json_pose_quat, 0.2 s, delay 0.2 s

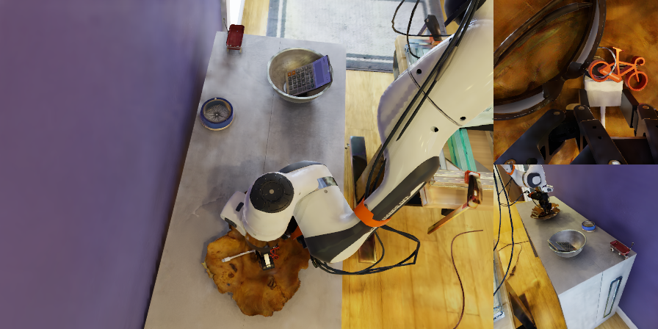R 515 449 23, 3 2 -100, -32 95 1, 36. Camera 531 664 899, 3 -45 -89, -100 -8 0
{"arm": {"position": [0.515, 0.449, 0.023], "rotation": [0.016, -0.164, 0.986, 0.008], "gripper": 0.036}}

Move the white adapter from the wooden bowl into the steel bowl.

{"arm": {"position": [0.516, 0.449, 0.066], "gripper": 0.000}}
